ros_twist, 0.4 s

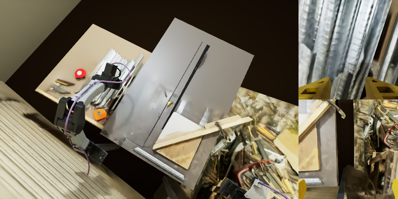R 273 -350 301, 44 0 -90, 3 -100 1, 93. L 411 414 27, 32 11 -94, 32 -95 0, 34. Camera 225 40 1017, 21 14 -97, 55 -83 0

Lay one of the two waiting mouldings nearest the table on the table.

right_twist: {linear: {x: 0.000, y: 0.000, z: 0.000}, angular: {x: 0.00, y: 0.00, z: 0.00}}
right_gripper: {position: 0.093}
left_twist: {linear: {x: 0.144, y: -0.004, z: -0.008}, angular: {x: 0.07, y: -0.24, z: -0.27}}
left_gripper: {position: 0.034}
